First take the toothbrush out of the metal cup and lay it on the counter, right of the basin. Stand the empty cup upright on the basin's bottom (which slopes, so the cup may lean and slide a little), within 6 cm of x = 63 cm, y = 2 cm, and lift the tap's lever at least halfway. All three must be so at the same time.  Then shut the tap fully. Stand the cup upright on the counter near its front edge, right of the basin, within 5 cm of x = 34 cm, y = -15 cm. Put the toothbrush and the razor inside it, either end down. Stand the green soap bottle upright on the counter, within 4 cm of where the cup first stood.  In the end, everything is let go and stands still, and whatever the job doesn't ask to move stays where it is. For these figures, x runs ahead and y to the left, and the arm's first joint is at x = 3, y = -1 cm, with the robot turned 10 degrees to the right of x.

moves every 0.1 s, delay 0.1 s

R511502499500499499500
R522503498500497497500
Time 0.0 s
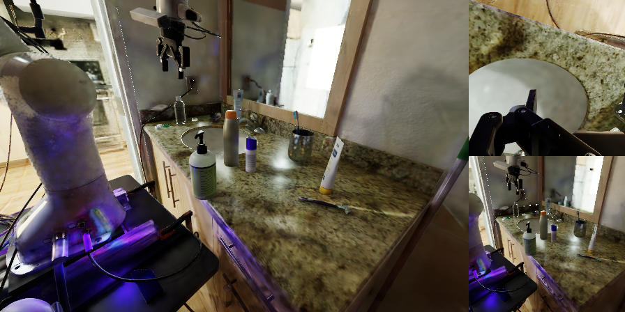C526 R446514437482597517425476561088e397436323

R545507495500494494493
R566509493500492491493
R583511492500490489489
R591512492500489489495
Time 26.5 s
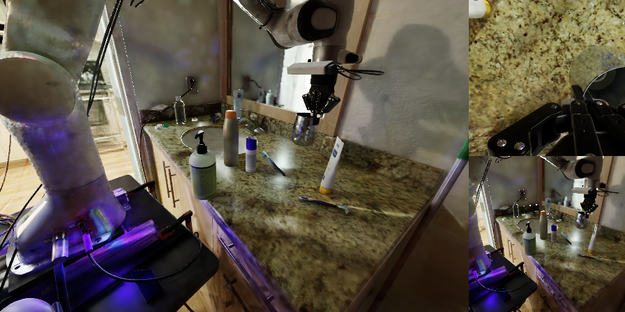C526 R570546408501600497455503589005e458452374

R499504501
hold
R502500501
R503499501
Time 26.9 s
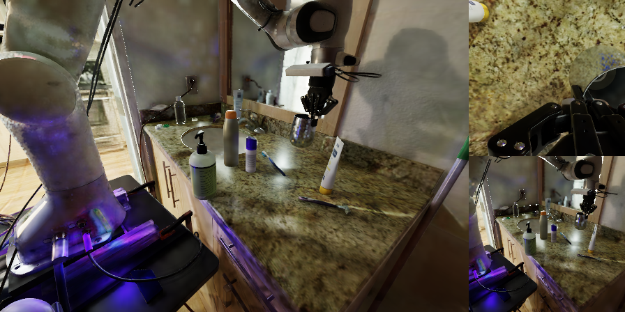C526 R569547408500600496455503589005e458452374

R503499500
R503500500
hold
hold
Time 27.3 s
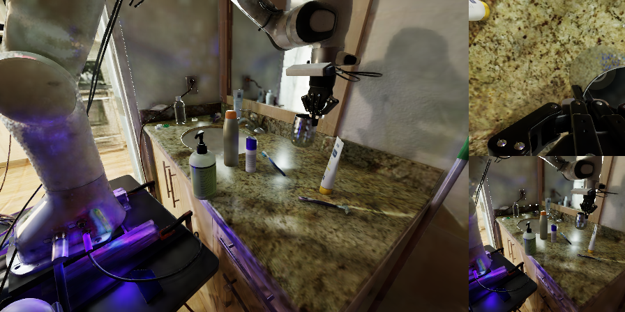C526 R570547408501600497455503589005e458452375

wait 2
R491501507
R482502514
R464504528
R448504539
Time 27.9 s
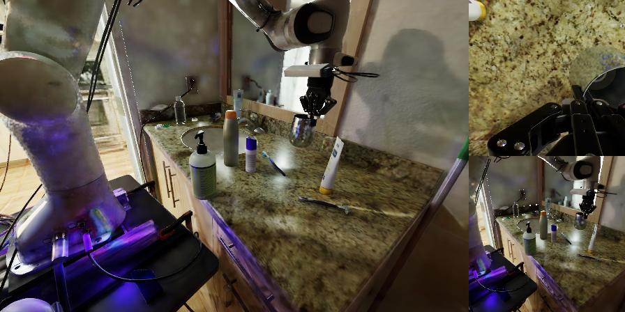C526 R568548410501600497455503589005e457451375

R435504547
R427504550
R424507549
R425510547500501500496
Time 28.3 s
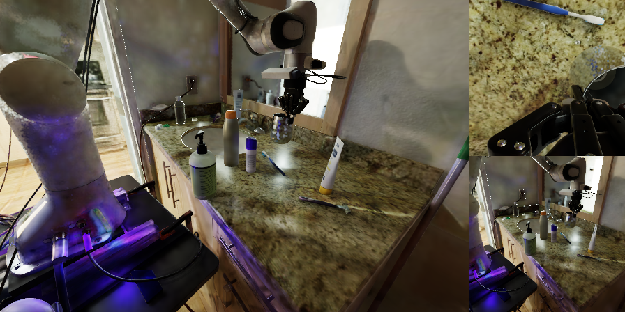C526 R551550425501600496454504589005e449447377

R427517544500503501495
R431522543500504501495
R435530541500505501496
R440534539499506501496
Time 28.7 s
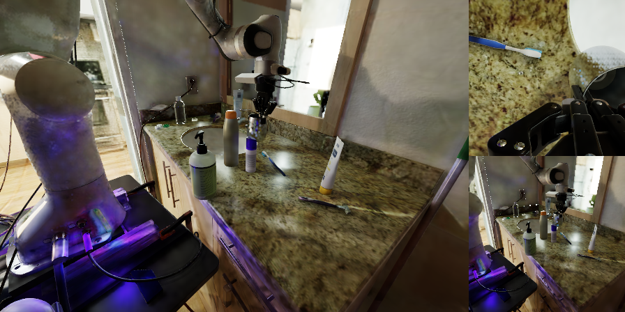C526 R529556441500600496456504590005e441444378

R444540537498507502496
R448545537498507502496
R452551538498508503495
R454555539498508503496
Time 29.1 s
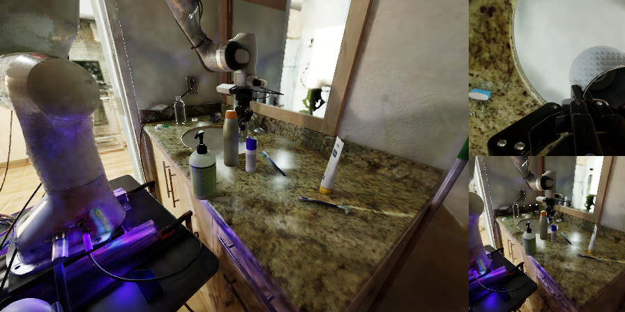C526 R509568453498600494461505592005e437445383

R460553536498508503495
R466549534499508503495
R478542526500507503495
R488536521500506503495
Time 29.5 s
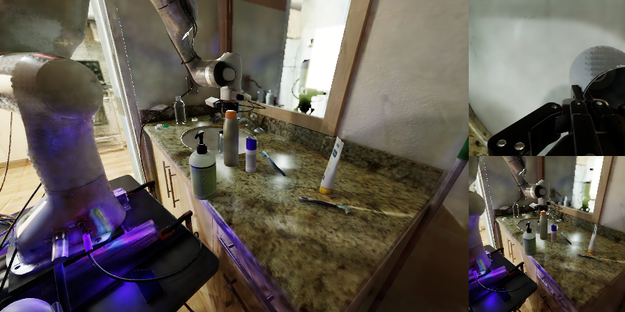C526 R495583462496600492466507594005e437449391

R497532516500504503496
R502531514501503502495
R504530512501503502495
R503529511501503502495
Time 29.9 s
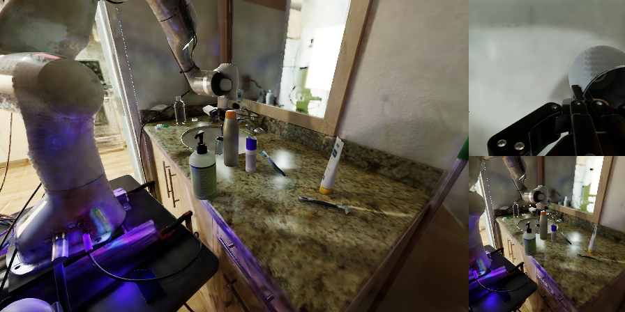C526 R492591464496599491469507595005e437454396

R503522511501502502495
R503514511501502503496
R503508511501502503495
R503505510501502503495
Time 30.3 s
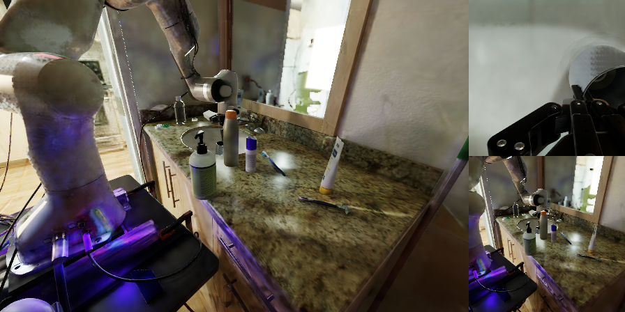C526 R493597464496599491469508595005e438456398

R502505509501502503495
R502505509501502503495
R502505507501502503495
R502504504
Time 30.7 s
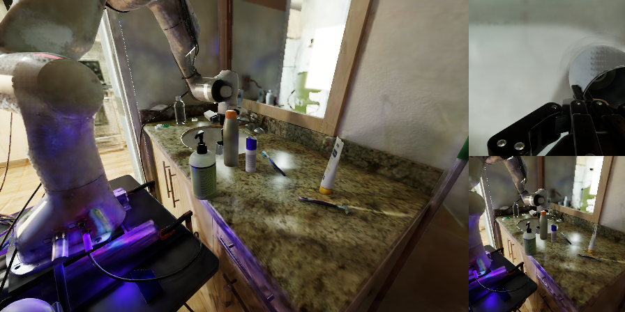C526 R493597466495600492470506595005e439457399

R500503501
R499502499
R498502498
R498502498
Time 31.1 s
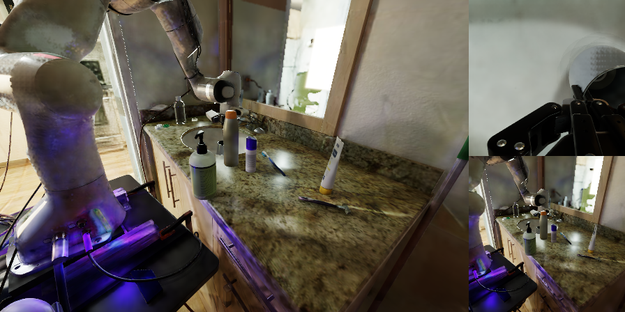C526 R494597467494600493472505596005e440458399

R498502498
R497502498
R497502498
R498502498
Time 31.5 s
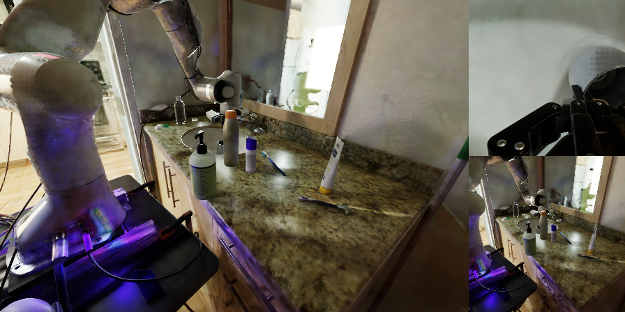C526 R494597467493600493471505596005e440459399

R498502498
R498502498
R498502498499500500530
R498502498499500500530
R498501498499500500529
R501498500500500499520
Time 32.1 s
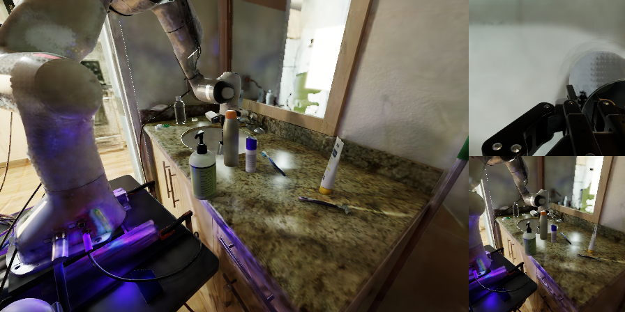C526 R493599466492599491470506595020e440459400

R504494501501500499510
R504492502
R504492502
R504493502
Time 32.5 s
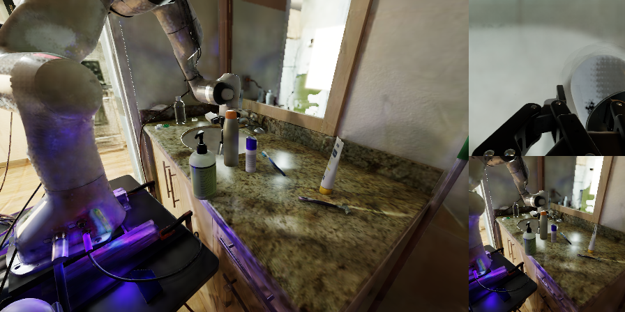C526 R492600466492599491470506595035e440459400

R504494501
R503496500
R501499499
hold
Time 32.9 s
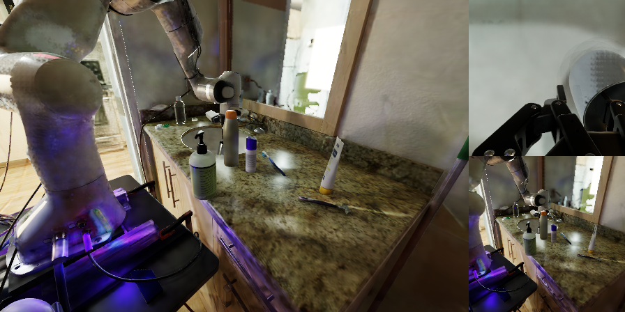C526 R493598467493599492471506595035e440458399

R499501499
R499492499
R500483499
R500464500
R500449499500499499500
R502436505502496494494
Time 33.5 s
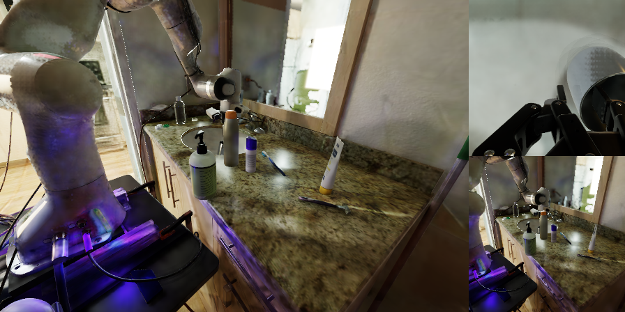C526 R494593468493600493471504596035e439456397

R504430510505493489494
R505428518509489482485
R505430523512486477489
R505433526514486474482
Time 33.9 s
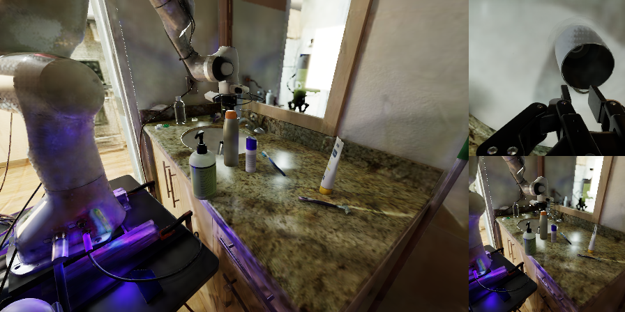C526 R498572474505600501462501593023e434448390

R504437526515486474491
R503446522513488477486
R503454519512489481494
R502467513509492486493
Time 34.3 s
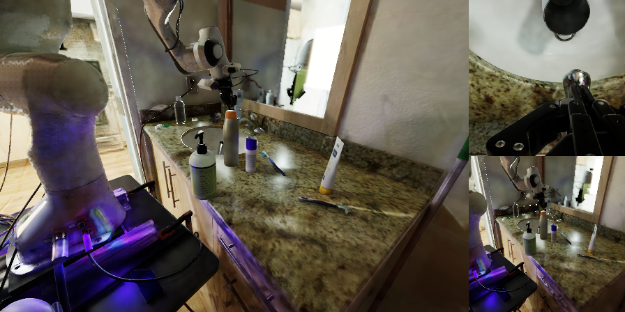C526 R501553483529594517448500586005e428441382

R501476509507495490500
R500487505504498494500
R498494503503499496500
R498498501502500498500
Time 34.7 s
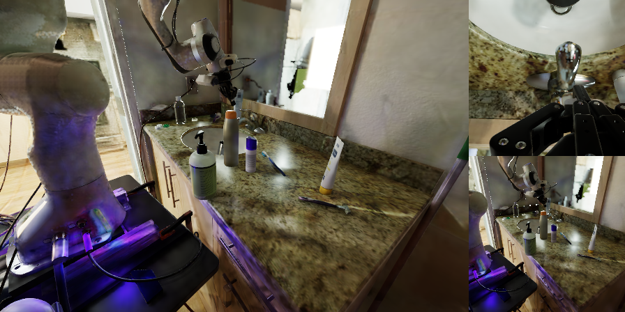C526 R502545486537589525443501582000e426439378

R498500501
R498499500
R498499501
R498499500
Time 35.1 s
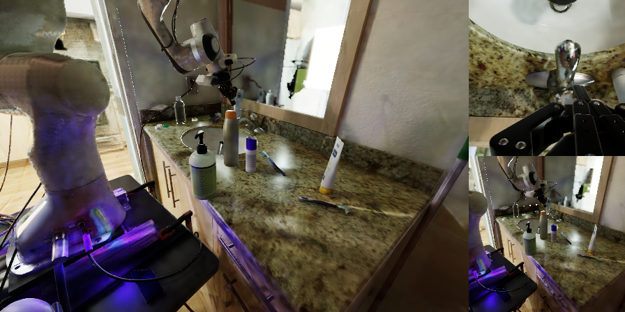C526 R502545486538589526443500582000e426439378

R498499500
hold
hold
hold
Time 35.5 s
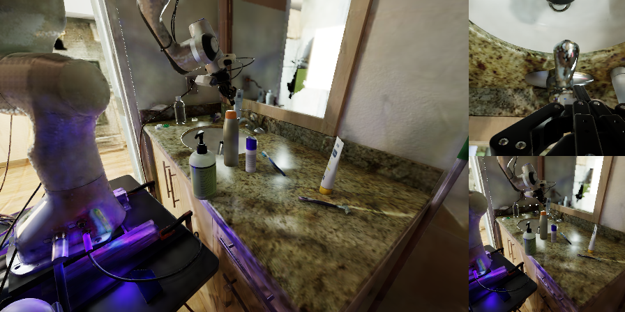C526 R501545486538588526443500582000e426439378

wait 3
R504509503
R507516505
R512526509
R517535512
R520538515
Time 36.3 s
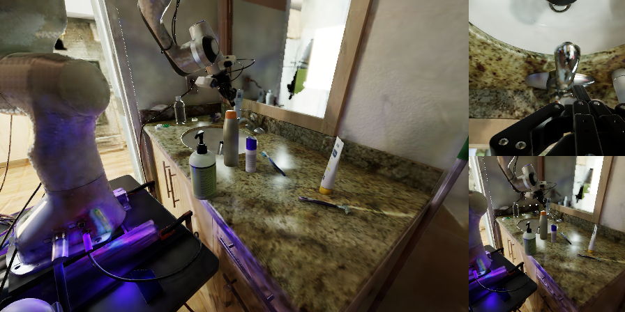C526 R502548486538588527443500582000e426440380

R522538517
R524524520
R524510522
R522497522
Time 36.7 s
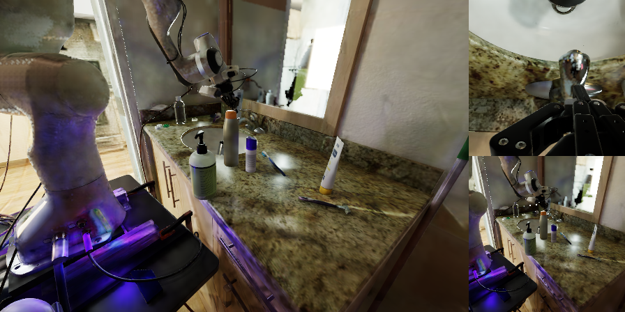C526 R506556488539588526443501582000e428444386

R520489521
R518487518
R518487517
R520488516
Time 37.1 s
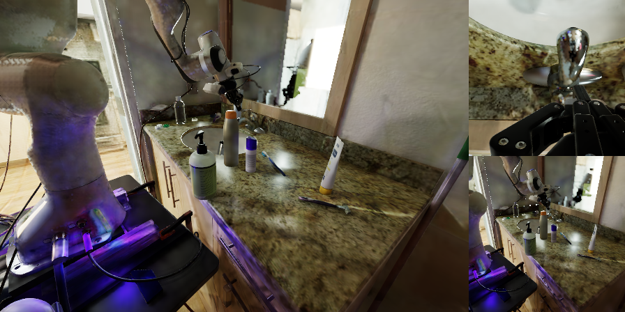C526 R510552492540587528444500583000e430445387

R520490516
R519493516498499502500
R517496517498499502500
R513501514498499502500
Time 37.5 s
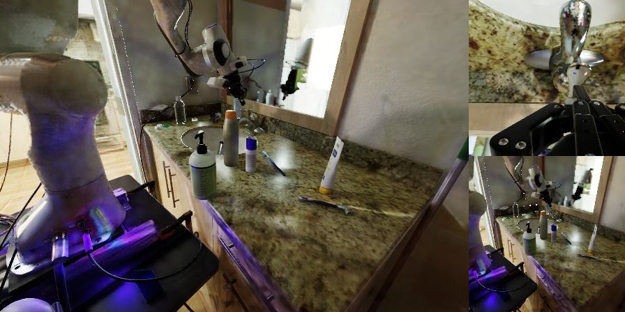C526 R515546494541587528444500583000e431445387

R508505512497499502500
R501501506497499503500
R495495502498499503500
R492487499498499503500
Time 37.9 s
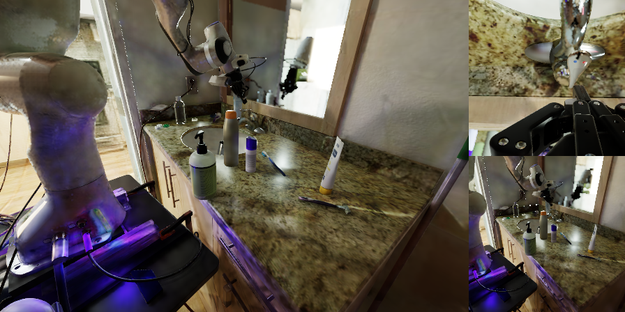C526 R517545496541587527444500583000e431446388

R489482496498499503500
R497483502498499503500
R506488508498499502500
R517494515497498502500
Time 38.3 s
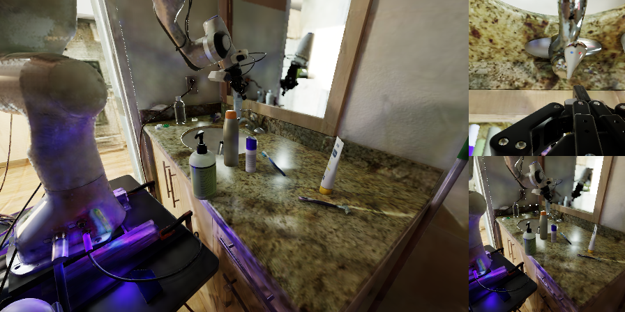C526 R516539496541587528445500583000e431444386

R526500521497498503500
R528504523498498503500
R528507524498498503500
R519510520498498503500
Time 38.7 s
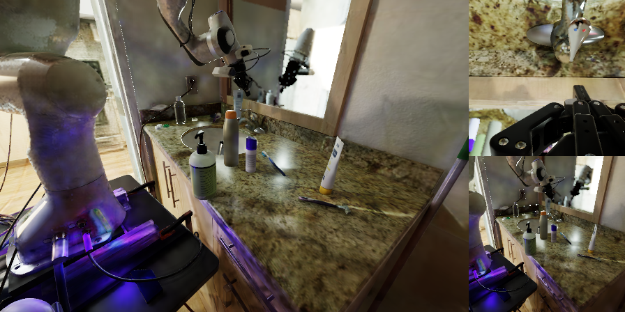C526 R521536498541587527445500583000e432446387

R511510516498498503500
R505510513498498503500
R502509510498498503500
R502508509498499503500
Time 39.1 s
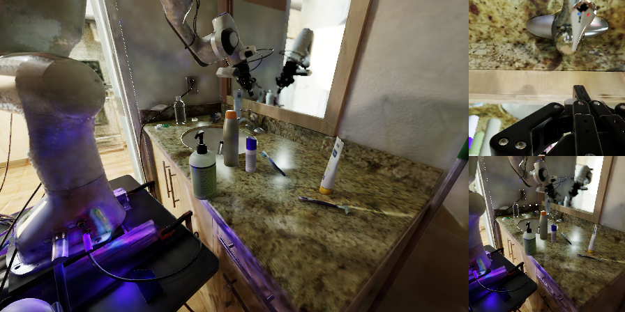C526 R525536501542587527445501583000e434448390

R502508508499499503500
R502507507499499503500
R503505505
R502502503
